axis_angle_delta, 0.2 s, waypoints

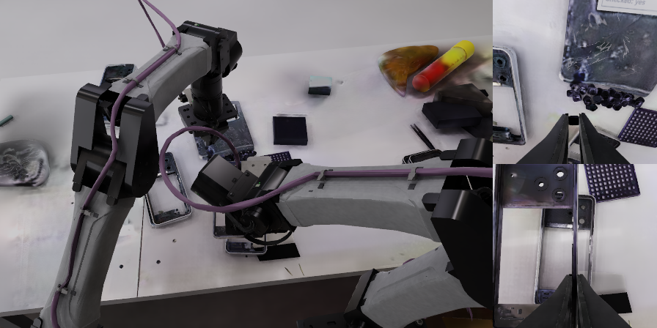R 221 -77 76, 49 -7 -87, -11 -99 2, 4. L 410 -9 77, 1 4 -100, 31 -95 -3, 9. Camera -123 -8 706, 59 -9 -81, -14 -99 0

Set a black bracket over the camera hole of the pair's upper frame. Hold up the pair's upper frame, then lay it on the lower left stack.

right position: 3.0 3.9 0.8; rotation: 0.09 0.00 1.00 6.1; gripper: 0.0
left position: 1.3 4.4 2.7; rotation: -0.13 -0.32 -0.94 4.7; gripper: 0.4
